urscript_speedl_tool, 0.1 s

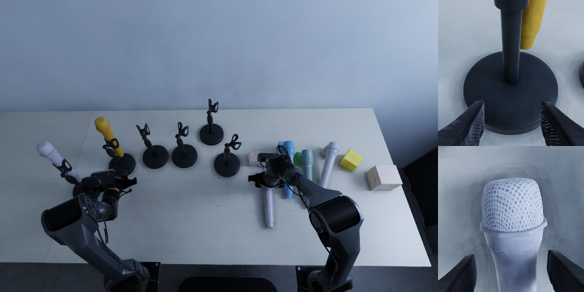R 165 932 335, -3 100 6, 100 3 -5, 62. L -444 915 381, -18 51 84, 98 2 20, 48. Camera 967, -3 87 48, 100 3 0

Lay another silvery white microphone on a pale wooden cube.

speedl(in_tool([-0.004, 0.000, -0.004, 0.00, 0.00, 0.00]), a=5) # right
rq_move(106) # right
speedl(in_tool([0.000, 0.000, 0.000, 0.00, 0.00, 0.00]), a=5) # left
rq_move(133) # left
